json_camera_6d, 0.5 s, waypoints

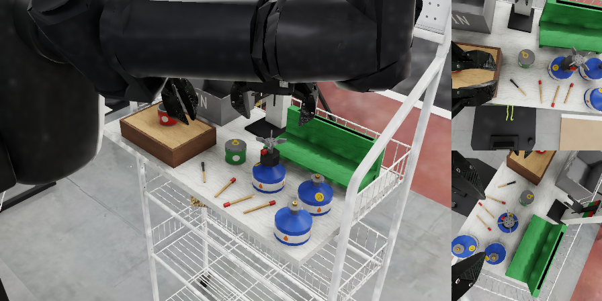R 93 -46 936, 9 61 79, 96 15 -23, 94. L -83 -71 1077, 30 78 55, -59 60 -54, 22. Camera 720, 0 -82 -57
{"right": {"position": [0.093, -0.046, 0.936], "rotation": [0.258, -0.777, 0.574, 0.962, 0.151, -0.228], "gripper": 0.094}, "left": {"position": [-0.083, -0.071, 1.077], "rotation": [0.750, 0.164, -0.641, -0.590, 0.603, -0.536], "gripper": 0.022}}

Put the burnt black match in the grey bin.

{"right": {"position": [0.093, -0.046, 0.936], "rotation": [0.257, -0.777, 0.574, 0.962, 0.150, -0.227], "gripper": 0.094}, "left": {"position": [-0.068, -0.019, 1.078], "rotation": [0.278, 0.501, -0.820, -0.932, 0.347, -0.104], "gripper": 0.020}}
